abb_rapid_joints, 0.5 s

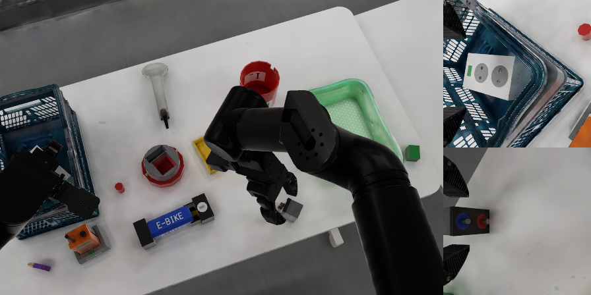R joints -85 -12 134 -60 -109 73 -1, 343 -260 52, -33 -31 -89, 69 -72 0, 61. L joints -79 42 -104 -87 -37 10 -61, 585 243 158, 42 20 -88, -60 79 -11, 85. Camera 129 -21 1166, 34 -12 -93, -34 -94 0
T_ROB_R: MoveAbsJ [-85.5,-11.9,134.0,-60.4,-109.5,72.7,-1.4], vmax, fine, tool0;
T_ROB_R: g_MoveTo 61.0;
T_ROB_L: MoveAbsJ [-79.1,41.8,-103.8,-86.9,-36.7,10.5,-61.1], vmax, fine, tool0;
T_ROB_L: g_MoveTo 84.6;

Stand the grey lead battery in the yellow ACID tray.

T_ROB_R: MoveAbsJ [-83.3,-12.3,134.8,-59.6,-108.4,71.0,-1.2], vmax, fine, tool0;
T_ROB_R: g_MoveTo 61.9;
T_ROB_L: g_MoveTo 85.2;
